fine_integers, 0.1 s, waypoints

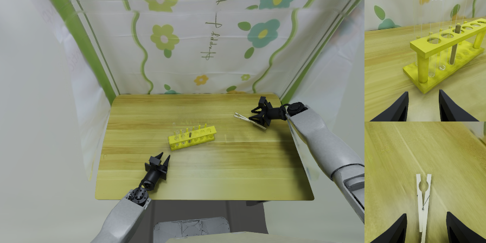R 633 -350 58, 40 62 -67, 84 -54 0, 44. L 441 113 67, 85 -48 -24, -49 -87 2, 34. Base. Head -5 60. Camera 163 54 865, 49 -4 -87, -8 -100 0
63256,-35031,5753,-22462,-12351,-9992,4383,44055,11313,6708,21793,-5505,16963,3382,0,0,0,-810,10520

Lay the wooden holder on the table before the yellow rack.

63267,-35030,5767,-22462,-12352,-10020,4508,44183,10930,6358,21350,-5989,17143,3448,-25,-27,-4,-810,10525
